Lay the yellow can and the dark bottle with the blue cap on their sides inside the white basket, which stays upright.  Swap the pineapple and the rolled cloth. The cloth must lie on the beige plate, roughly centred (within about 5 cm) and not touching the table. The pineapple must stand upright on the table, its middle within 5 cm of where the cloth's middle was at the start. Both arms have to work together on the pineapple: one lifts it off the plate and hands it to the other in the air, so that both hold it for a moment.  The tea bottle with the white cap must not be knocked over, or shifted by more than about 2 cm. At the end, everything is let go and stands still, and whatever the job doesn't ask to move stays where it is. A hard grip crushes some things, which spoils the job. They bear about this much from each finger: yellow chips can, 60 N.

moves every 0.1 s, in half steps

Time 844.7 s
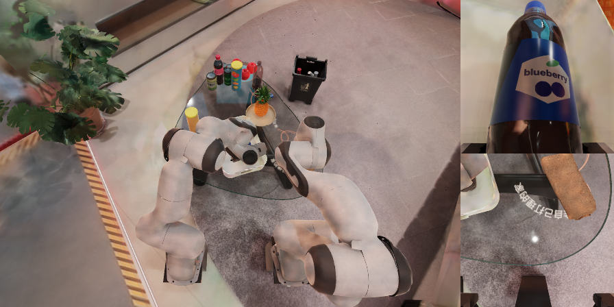C561 R574740374502600497600497500079e572650262 L527801425503582557593476529062e472674353

L501500497499500498517
L501500497499500498515
L498502494
L496506491
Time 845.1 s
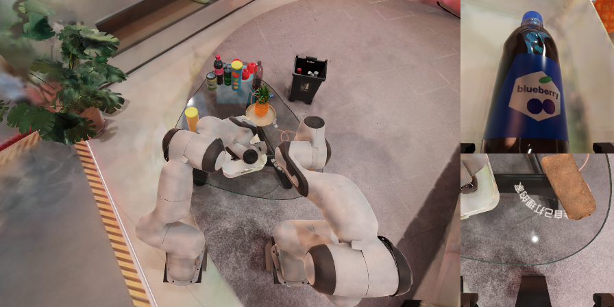C561 R574740374502600497600497500079e572650262 L527800426504581558593475529078e472674353

L496506488
L495506489
L495506489
L494506492
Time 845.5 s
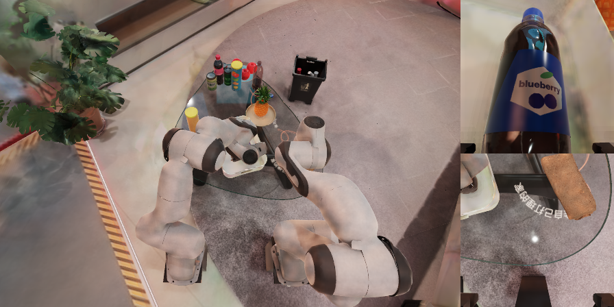C561 R574740374502600497600497500079e572650262 L527801425504582557593476529078e472674353

L497504495
hold
hold
hold
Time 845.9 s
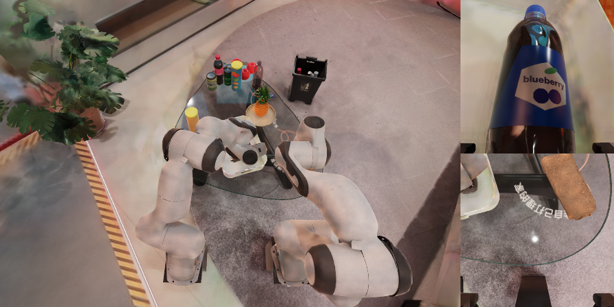C561 R574740374502600497600497500079e572650262 L527801424504582557593476529078e472674353

hold
hold
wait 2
L497490499
L494480499
